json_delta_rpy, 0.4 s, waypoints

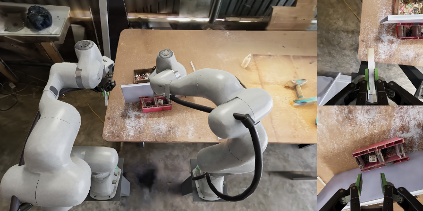R 447 -29 198, 0 1 -100, 13 99 1, 44. L 345 276 345, 0 0 -100, 16 -99 0, 13. Camera -186 10 1229, 46 -1 -89, 1 -100 2

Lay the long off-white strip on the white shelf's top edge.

{"right": {"position": {"x": 31.5, "y": -81.0, "z": 75.6}, "rotation": {"roll": -0.4, "pitch": 0.4, "yaw": -35.8}, "grip": 0.50}, "left": {"position": {"x": 0.0, "y": 0.1, "z": 0.0}, "grip": 0.00}}
